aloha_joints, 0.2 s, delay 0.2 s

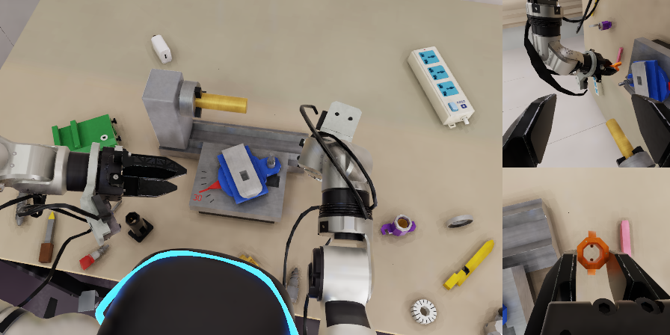R joints -75 -3 -9 52 43 66 -46, 418 -69 63, 48 -7 -87, -13 -99 1, 25. L joints -62 98 -58 0 23 -63 17, 247 129 214, 33 -89 -32, 3 35 -94, 69. Camera 46 -38 710, 44 13 -89, 28 -96 0
[-1.075, 1.704, -1.015, -0.004, 0.405, -1.099, 0.297, 0.85, -1.309, -0.061, -0.162, 0.908, 0.749, 1.157, -0.805, 0.31]

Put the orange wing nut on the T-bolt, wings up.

[-1.056, 1.633, -1.083, 0.077, 0.261, -1.183, 0.241, 0.65, -1.172, -0.065, -0.304, 0.586, 0.931, 1.405, -0.869, 0.00]
